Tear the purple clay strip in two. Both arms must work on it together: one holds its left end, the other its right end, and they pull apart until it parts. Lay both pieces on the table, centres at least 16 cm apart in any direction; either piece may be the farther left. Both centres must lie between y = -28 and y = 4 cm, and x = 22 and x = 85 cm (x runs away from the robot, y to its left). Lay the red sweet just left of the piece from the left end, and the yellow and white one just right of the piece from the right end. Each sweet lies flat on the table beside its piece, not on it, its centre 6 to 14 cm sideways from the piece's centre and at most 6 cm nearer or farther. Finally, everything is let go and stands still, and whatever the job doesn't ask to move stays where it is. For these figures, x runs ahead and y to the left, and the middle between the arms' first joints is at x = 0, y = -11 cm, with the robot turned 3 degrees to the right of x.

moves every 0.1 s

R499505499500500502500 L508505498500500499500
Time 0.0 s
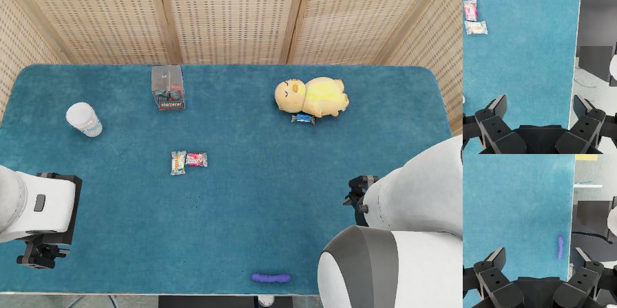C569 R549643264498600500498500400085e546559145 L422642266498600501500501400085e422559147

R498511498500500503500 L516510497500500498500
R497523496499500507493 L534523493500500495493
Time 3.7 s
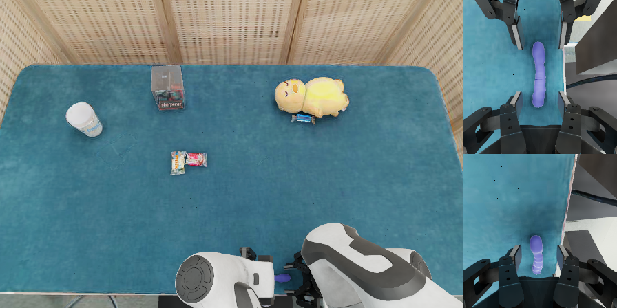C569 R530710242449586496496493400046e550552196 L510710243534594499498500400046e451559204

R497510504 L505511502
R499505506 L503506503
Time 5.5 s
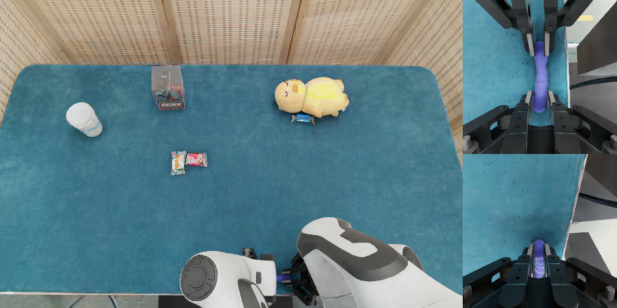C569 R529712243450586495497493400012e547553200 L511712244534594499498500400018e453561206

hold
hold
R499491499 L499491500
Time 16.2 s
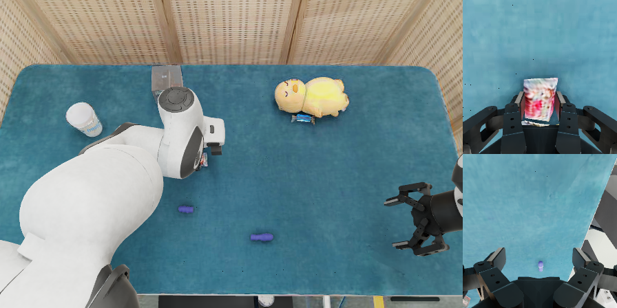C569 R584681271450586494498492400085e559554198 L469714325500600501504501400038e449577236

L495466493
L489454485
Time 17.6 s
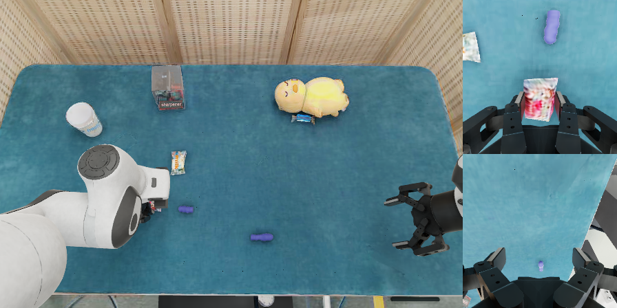C569 R584680271450586495498493400085e559553197 L439707290500600501504501400038e432558215

L498519493
L498512495
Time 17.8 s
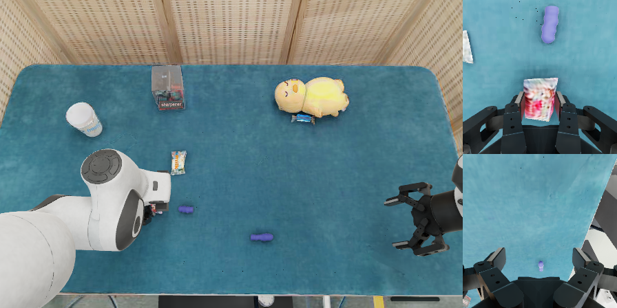C569 R584680271450586495498493400085e559553197 L439711289499600501504501400038e434560218

L498506496
L498502497
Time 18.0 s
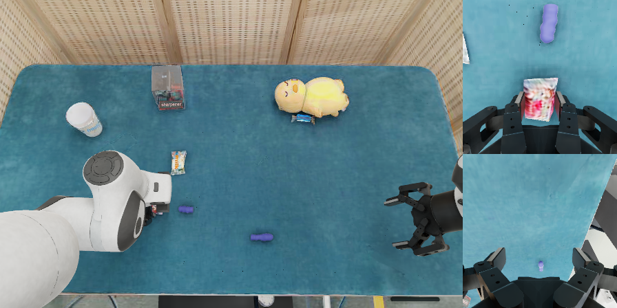C569 R584680271450586495498493400085e559553197 L439712289499600500504501400038e434560219

L498501498499500499519
L498501497499500499519
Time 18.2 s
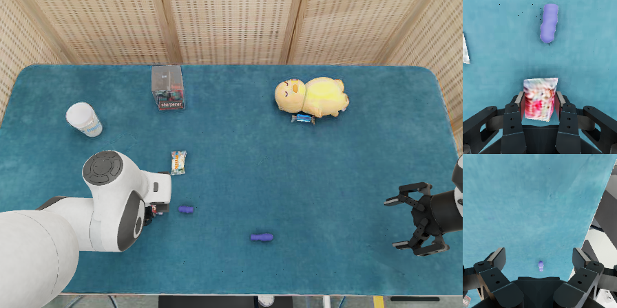C569 R584680271450586495498493400085e559553197 L439712289499600500504501400038e434560219

L499501497499501499519
L499500497499501500512
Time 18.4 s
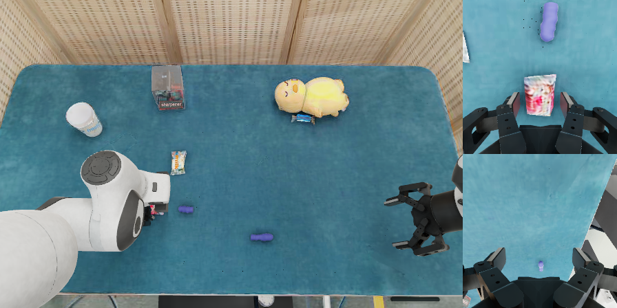C569 R584680271450586495498493400085e559553197 L439712289500600500504500400053e434560219

L500500497
L500500497
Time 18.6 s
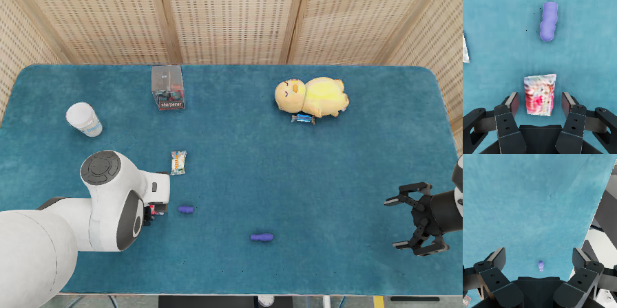C569 R584680271450586495498493400085e559553197 L439712289500600500503500400056e434560219

L500500497
L500500497
L500500498
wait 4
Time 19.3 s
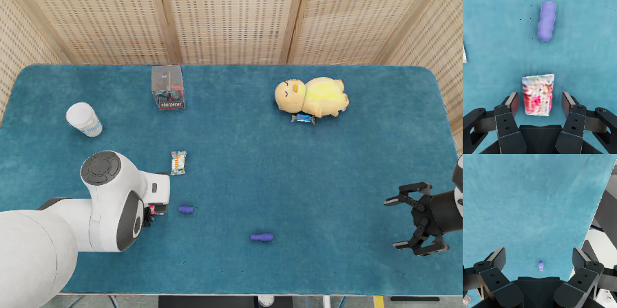C569 R584680271450586495498493400085e559553197 L439712289500600500503500400056e434560219

hold
hold
hold
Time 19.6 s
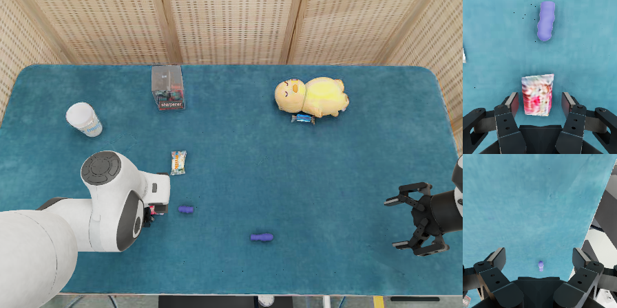C569 R584680271450586495498493400085e559553197 L439712289500600499503499400056e434560219

L501489500
L501480501
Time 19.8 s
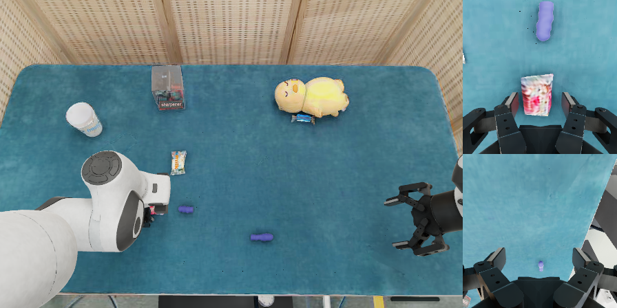C569 R584680271450586495498493400085e559553197 L439712288500600499502499400056e433560218

L503465507
L506453513501499499500
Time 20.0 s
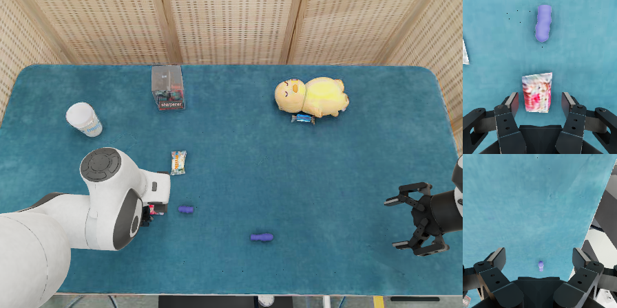C569 R584680271450586495498493400085e559553197 L439708289499600499500499400056e432559216

L507457516501508499500
L508466516501516499500
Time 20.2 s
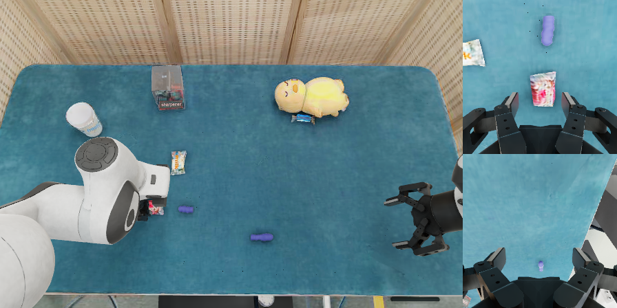C569 R584680271450586495498493400085e559553197 L441702292500600499496499400056e430557212

L508479516501524500500
L508489517501530500500
